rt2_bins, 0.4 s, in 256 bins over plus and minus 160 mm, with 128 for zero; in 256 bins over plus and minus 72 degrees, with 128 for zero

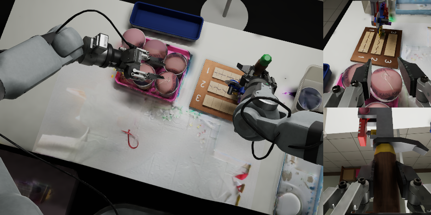R 551 -127 263, 69 -4 -72, 7 100 2, 28. L 495 136 202, 15 -83 -54, -98 -18 0, 35. Camera 142 42 1317, 22 6 -97, 26 -97 0

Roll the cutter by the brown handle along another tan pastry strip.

0 127 119 127 128 128 128 255 128 128 128 128 128 128 164
